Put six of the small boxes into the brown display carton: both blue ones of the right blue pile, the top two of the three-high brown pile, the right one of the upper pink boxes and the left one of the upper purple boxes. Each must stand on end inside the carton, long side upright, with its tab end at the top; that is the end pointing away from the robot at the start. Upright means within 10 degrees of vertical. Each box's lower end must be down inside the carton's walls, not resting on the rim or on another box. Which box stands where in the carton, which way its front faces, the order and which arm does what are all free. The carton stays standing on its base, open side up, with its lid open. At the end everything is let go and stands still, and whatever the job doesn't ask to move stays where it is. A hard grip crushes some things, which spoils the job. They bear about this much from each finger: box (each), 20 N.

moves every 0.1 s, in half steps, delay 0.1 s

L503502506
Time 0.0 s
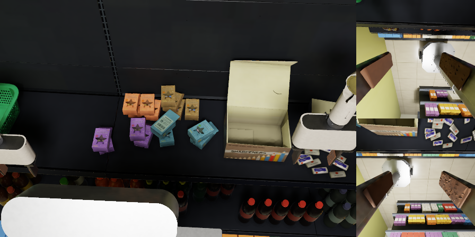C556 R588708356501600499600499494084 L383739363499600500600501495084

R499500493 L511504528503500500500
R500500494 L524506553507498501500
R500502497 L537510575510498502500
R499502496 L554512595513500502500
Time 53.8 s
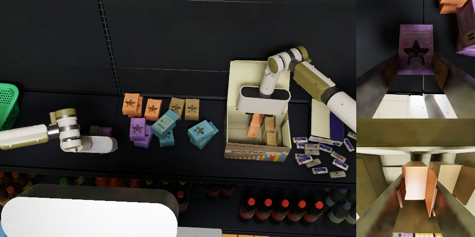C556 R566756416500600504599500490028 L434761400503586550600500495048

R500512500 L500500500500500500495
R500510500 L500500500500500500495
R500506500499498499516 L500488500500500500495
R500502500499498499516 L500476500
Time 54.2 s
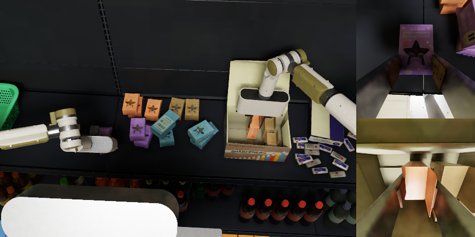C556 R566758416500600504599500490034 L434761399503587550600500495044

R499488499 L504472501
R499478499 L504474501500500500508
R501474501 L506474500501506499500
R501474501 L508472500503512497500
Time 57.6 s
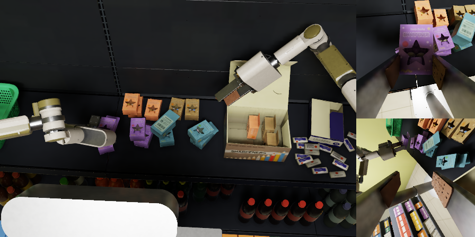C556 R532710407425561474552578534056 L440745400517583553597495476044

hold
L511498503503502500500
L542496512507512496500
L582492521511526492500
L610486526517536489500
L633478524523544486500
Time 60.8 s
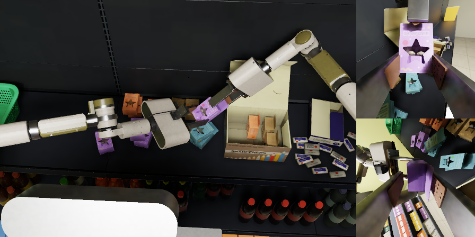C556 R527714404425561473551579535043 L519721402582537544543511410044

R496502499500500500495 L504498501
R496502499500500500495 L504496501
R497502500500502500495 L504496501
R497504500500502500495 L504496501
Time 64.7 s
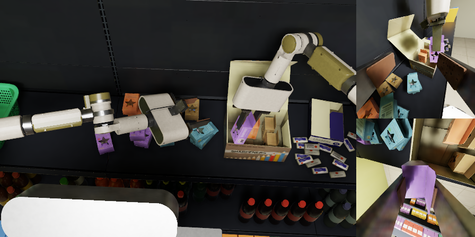C556 R552730395477596483597524507028 L518714400582537544543511410074

R548504512519518470500
R541498513517518478500
R531496512516514485500
R521496510513510487500
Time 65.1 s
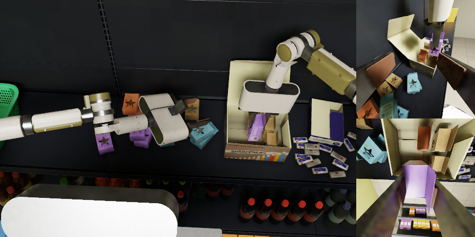C556 R562730398496600498600504494028 L518714400582537544543511410074

R514496506507506493500
R504498501
hold
hold
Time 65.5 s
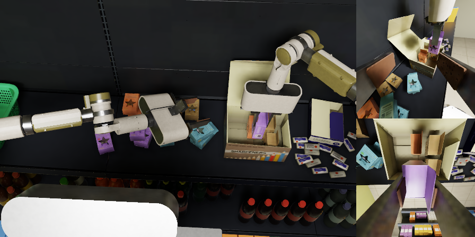C556 R564730399500600503600500491028 L518714400582537544543511410074

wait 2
L500516511496494504500
L495562535483482517500
L490610544471474531500
L486634528461470541500
L484630498457474542500
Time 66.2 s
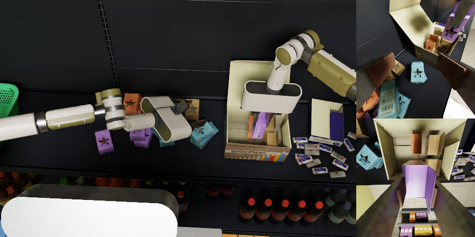C556 R564730399500600503600500491028 L516727407570553548553507416074

L488600473461482535500
L495558472476490521500
L502518487493498507500
L501504499
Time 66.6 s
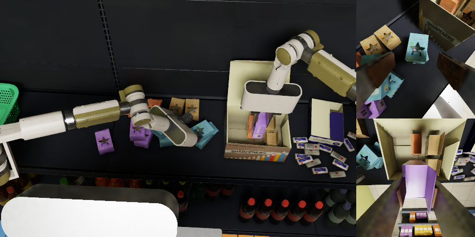C556 R564730399500600503600500491028 L512750405545581539565500424074

L500500500
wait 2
R500512500 L506508503
R503524500497500500500 L510516507500504500500
R501528499 L511520509
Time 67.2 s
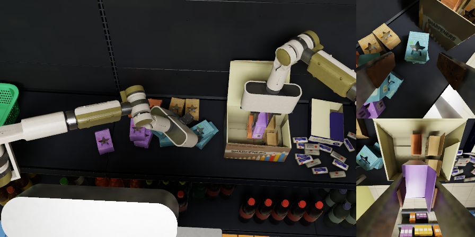C556 R564730399500600503600500491028 L512751405544581539565501424074

R500528500 L508520509
R500528500 L510518507
R500526500 L511520509
R499526499 L513520507500500500495
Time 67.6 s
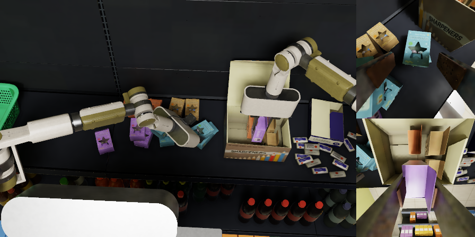C556 R565736399500600502599500490028 L514755407545581538564501423074

R500528497 L511518506500500500495
R500528497 L510518507500500500495
R499528499 L510520507500500500495
R500528500 L507510504500500500495
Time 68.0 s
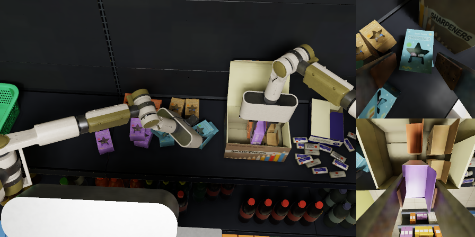C556 R565743399500600502599500490028 L517760409545581538564501423067

R500528500 L503502500499500501495
R499528499 L501500499500500500495
R500528497 L500500500500500500495
R501528499 L499500499500500500495
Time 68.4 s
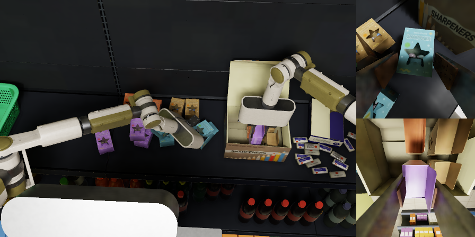C556 R565748399501600502599500490028 L518761409545581538564500423061

R499528499 L500500500500500500495
R499526499 L500500500500500500495
R499526499 L501498499500500500495
R499522499 L499500501500500500495
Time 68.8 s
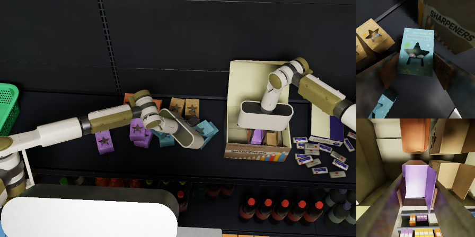C556 R565754399501600502599500490028 L518761409545581538564500423054

R500516500 L500500500500500500495
R500512500 L500502500500500500495
R500508497 L500500500500500500495
R499504499500500500516 L500500500500500500495
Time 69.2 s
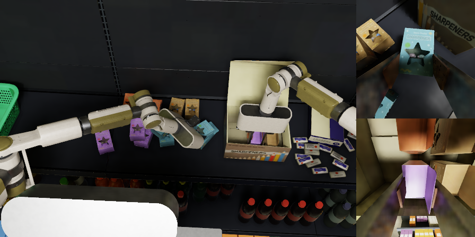C556 R565758399501600502599500490028 L518761409545581538564500423047

R500502500500500500516 L501500501500500500495
L499500499500500500495
L500500500500500500508
hold
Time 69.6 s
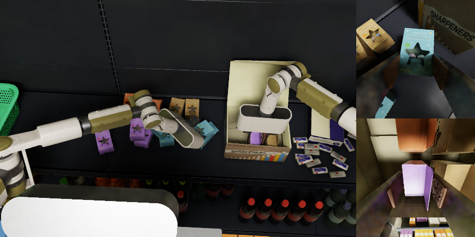C556 R565758399501600502600500490044 L518760409545581538564500423047

hold
R500490500 L494488500
R500478500 L492478500
R499474501 L490474501
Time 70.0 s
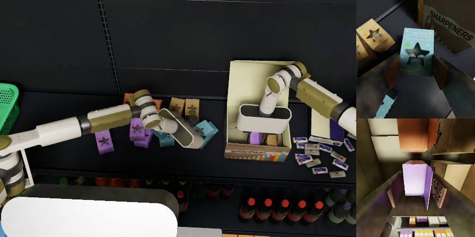C556 R565757399500600502600500491044 L517759409545581537564500423047

R501474501 L490474501
R501474501 L489474503507498496500
R500476500 L489474503511498492500
R500476500500500500512 L489476500513498490500
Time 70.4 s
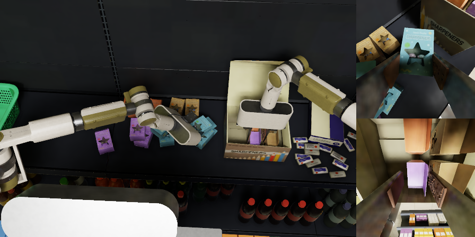C556 R564751399500600502600500491044 L515753409546579541564501424047

R501474501500500500512 L489476500514498492500
R500474503 L489476500514500492500
R500474503 L490476501513500490500
R500486500 L493488501506500494500
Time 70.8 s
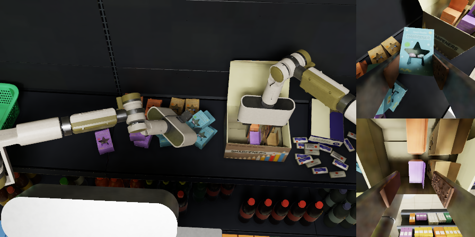C556 R564746399500600502600500491056 L513747409552570549565505424047

L497498500
hold
hold
R499500499499500501500
R492500491494496506500
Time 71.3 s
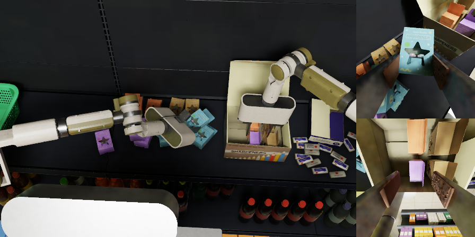C556 R564745399500600502600500491056 L513746409553569550565505424047

R482500484489490511500
R472496480483488517500
R465492478480486522500
R456486478481482530500
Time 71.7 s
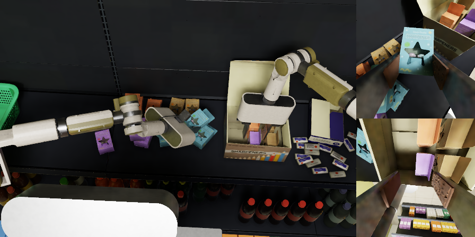C556 R560744396490599492599510498056 L513746409553569550565505424047

R449476480481480535500
R446468485483480539500
R443458494488480545500
R445448501493482547500
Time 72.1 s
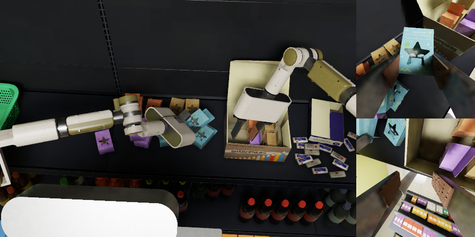C556 R549738392465591476592538511056 L513746409553569550565505424047

R448442509497484548500
R452438517502486548500
R460436522507488547500
R470436527508492543500
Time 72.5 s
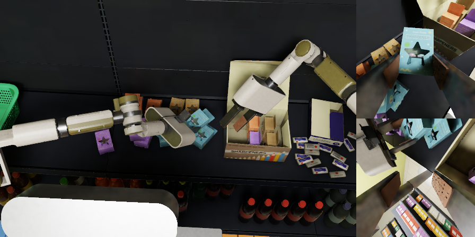C556 R538725395438573469570568522056 L513746409553569550565505424046

R476442527508494537500
R481452524510496533500
R489464520508498523500
R497480511504500513500
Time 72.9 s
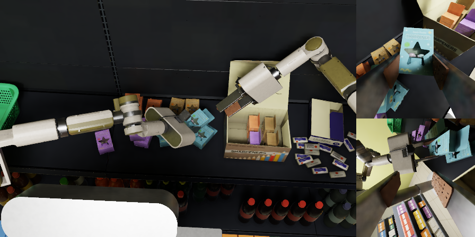C556 R533713400423556471548582530056 L513746409553569550565505424046

R499492504
hold
hold
hold
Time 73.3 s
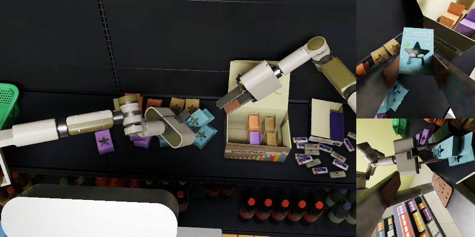C556 R532711401421553471545584531056 L513746409553569550565505424046

hold
L500492500504502496500
L501466493513508487500
L502440476521514476500
L499422456524520471500
L495418438521526470500
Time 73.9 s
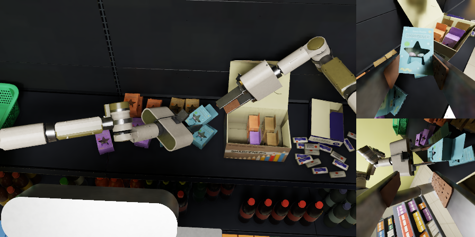C556 R532711401420553471545584531056 L514736405566554552559505420046

L494426433517524475500
L491456453511514486500
L493486482506506494500
hold
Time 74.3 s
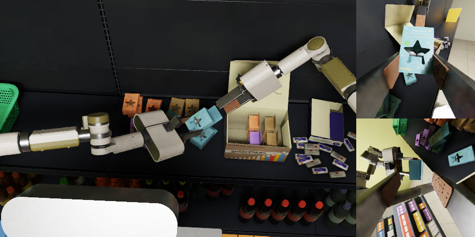C556 R532711401420553471545584531056 L514723393580537547548506412046

hold
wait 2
R492504497 L508494503
R486508494 L514492506
R489510494 L514492503
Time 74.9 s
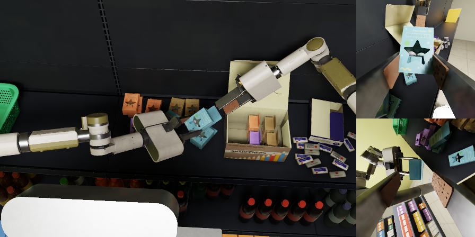C556 R531712400420553471545584532056 L514723394580537547548506412046

R494506497 L507494501
R492504497499498499495 L508494503
R490506496499498499495 L510494504
R490506496500500500495 L510494504
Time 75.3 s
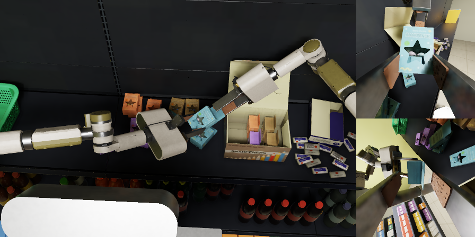C556 R529713400421553471545584532053 L516722394581536546548506412046

R492504497500500500495 L508494503
R493504499497500500495 L507494501
R494504497497500500495 L507496501
R493504496500500500495 L506496503
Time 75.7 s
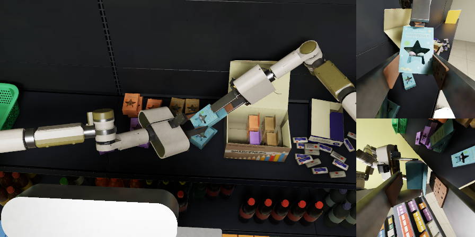C556 R528714399421553470545584531047 L518720395581536546548506412046

R494504497500500500495 L506496503
R496504499500500500495 L507496501
R496504499500500500495 L506496500
R496502499500500500495 L504498501
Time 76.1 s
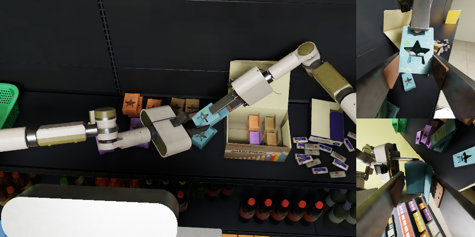C556 R527715398421553470544584531040 L519720395581536546548506412046

R496502499500500500495 L503498503
R496502499500500500495 L504498501
R496504499499500499495 L504498501
R499502499499500499495
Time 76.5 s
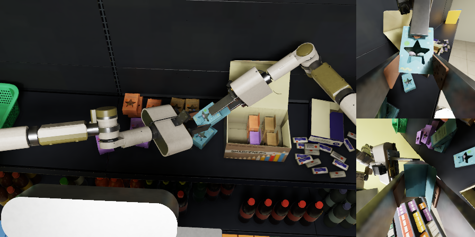C556 R526715398421553470544584531034 L520719396581536546548506412046

R499494499500500500495 L500492500
R500488500500500500495 L500488500
R500492500500500500495 L500492500
R500498500500500500495
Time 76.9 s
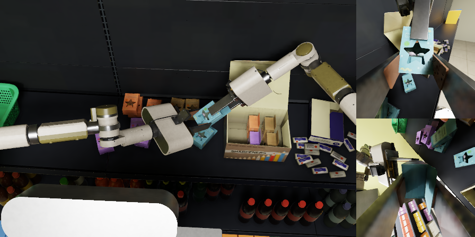C556 R525715398421553470545584531028 L520718396581537547548506412046

hold
hold
R500500500500500500508 L500500500500500500524
L500500500500500500524
